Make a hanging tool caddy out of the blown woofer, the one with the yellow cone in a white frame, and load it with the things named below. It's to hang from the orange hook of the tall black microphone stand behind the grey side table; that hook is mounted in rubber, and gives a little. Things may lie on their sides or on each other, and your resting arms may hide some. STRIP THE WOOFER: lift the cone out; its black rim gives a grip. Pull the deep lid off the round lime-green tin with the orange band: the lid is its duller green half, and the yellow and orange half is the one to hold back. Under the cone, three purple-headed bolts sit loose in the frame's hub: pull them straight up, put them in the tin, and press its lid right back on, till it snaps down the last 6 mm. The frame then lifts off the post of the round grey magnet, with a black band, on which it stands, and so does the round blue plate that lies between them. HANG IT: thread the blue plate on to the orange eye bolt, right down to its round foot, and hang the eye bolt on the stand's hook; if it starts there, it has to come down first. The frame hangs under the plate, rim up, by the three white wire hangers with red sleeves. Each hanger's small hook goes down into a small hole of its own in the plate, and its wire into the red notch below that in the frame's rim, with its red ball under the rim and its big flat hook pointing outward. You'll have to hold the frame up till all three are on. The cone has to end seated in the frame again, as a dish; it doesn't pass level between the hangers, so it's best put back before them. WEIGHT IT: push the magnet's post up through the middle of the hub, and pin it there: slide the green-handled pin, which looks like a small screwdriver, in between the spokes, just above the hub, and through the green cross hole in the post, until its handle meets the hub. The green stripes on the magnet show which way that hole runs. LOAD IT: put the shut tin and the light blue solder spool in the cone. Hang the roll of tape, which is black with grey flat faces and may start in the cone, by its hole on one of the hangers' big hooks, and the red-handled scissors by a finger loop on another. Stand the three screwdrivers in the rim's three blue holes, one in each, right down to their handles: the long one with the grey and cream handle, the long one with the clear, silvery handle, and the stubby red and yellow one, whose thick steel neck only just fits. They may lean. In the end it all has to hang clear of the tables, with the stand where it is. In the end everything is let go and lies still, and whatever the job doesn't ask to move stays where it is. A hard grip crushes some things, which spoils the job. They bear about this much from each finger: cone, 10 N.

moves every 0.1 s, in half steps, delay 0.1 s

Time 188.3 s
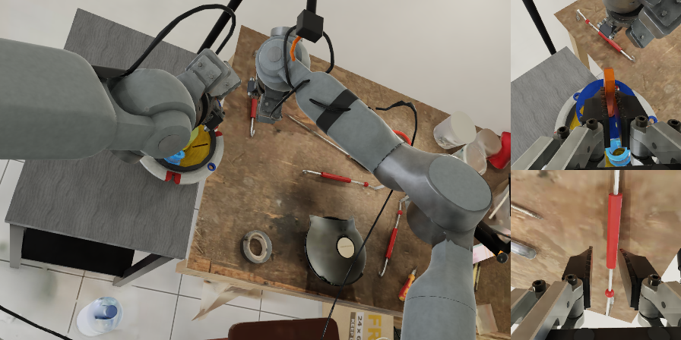C557 R613721385532588535405530509024e638621294 L564673347548571551574499432006e443593285

R503538501
R504532502e483502506
R504524502e483496506
R507516503
R504510502
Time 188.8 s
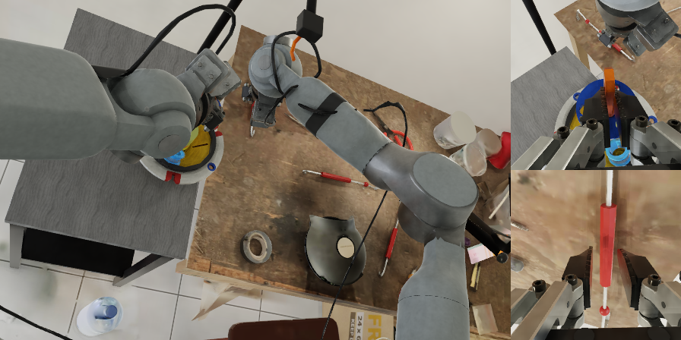C557 R613728385531588535405530509024e635623295 L564673347548571551574499432006e443593285

R501510502
R501512502
R503512501
R502512499
R500512500
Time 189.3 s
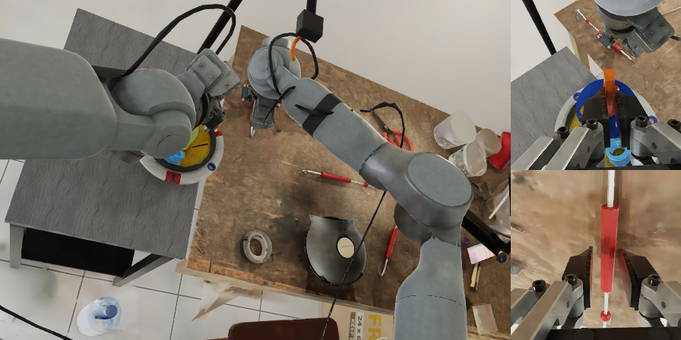C557 R614731386532588535405530509024e634624295 L564673347548571551574499432006e443593285

R500510500e489494505
R500506500500500500476e490492503
R504498502499500498476
R501500502500500500486
R498500501500500500489
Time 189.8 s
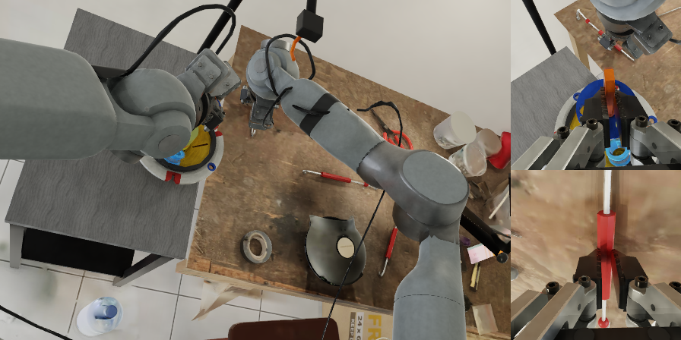C557 R614732386532589534405530509012e633623296 L564673347548571551574499432006e443593285

R499500498500500500489
R499500498500500500489
hold
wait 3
R500470500
R500440500
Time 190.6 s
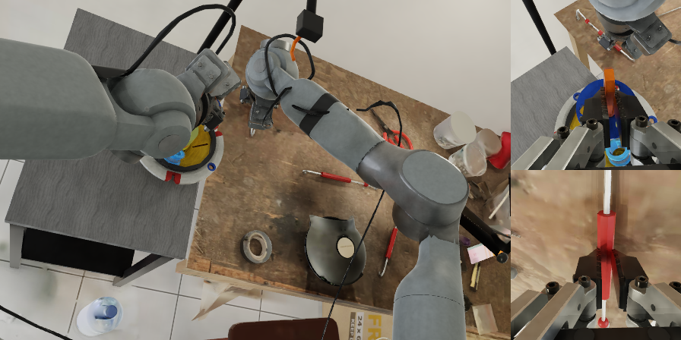C557 R614732386532589534405531509012e634622295 L564673347548571551574499432006e443593285

R487430489501490506490
R472440473503482512490
R459452452503472517490e569430472
R444456443503466520490e566426467
R446452446502464515490
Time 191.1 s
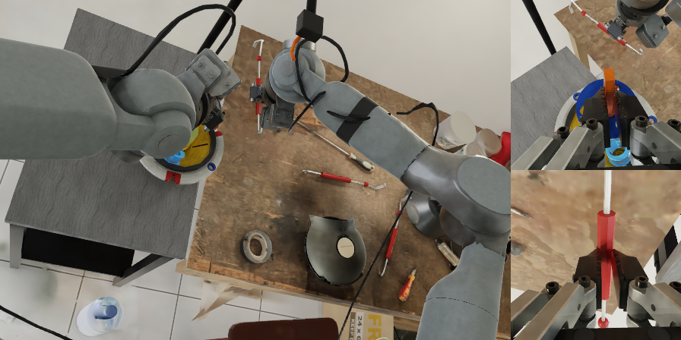C557 R608717380518590540402521496012e646610291 L564673347548571551574499432006e443593285

R443452453503464517490
R433446471506464517490
R429440487509466518490e517442478
R421434516510474524490e498444489
R428432535511480526490
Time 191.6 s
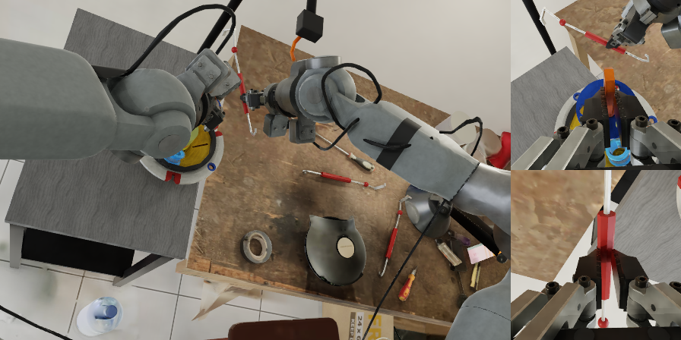C557 R592704373489588546406505467012e656598284 L564673347548571551574499432006e443593285

R439444542507490526490
R447456539502498527490e485488507
R454464540501502525490e480486510
R456468539498506524490
R452468541494512529490
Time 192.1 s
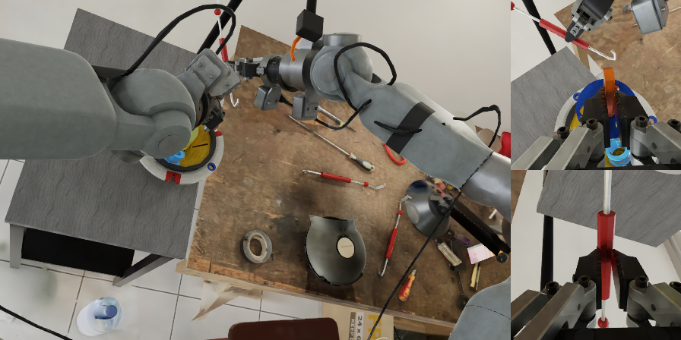C557 R576692382466581548409484462012e654594284 L564673347548571551574499432006e443593285

R465478531496508521490
R467480527494510520490e480500512
R457478529489516528490e474502516
R457478533489520528490
R462484530486520527490
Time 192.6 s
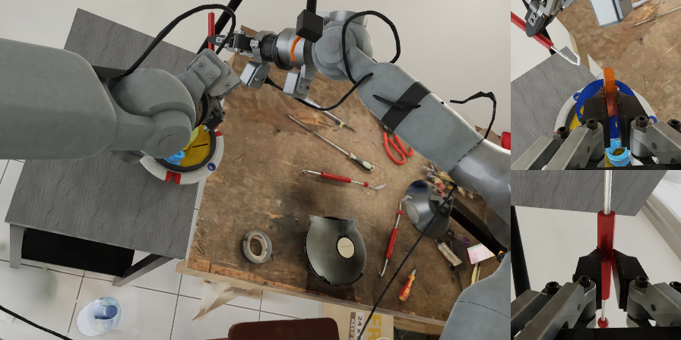C557 R565685389453575547412461475012e649596288 L564673347548571551574499432006e443593285

R463490520483520527490
R465490516482520528490
R468494513482518528490
R471496510481518526490e483516510
R475500506478516525490e485514509
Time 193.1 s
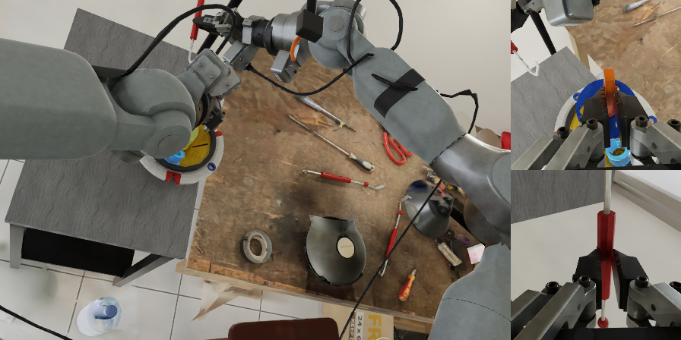C557 R555682393443569544422437498012e646602290 L564673347548571551574499432006e443593285

R480500505477516523490
R483502503475516525490
R481500500476514526490
R485502498476514526490
R488502496475514525490
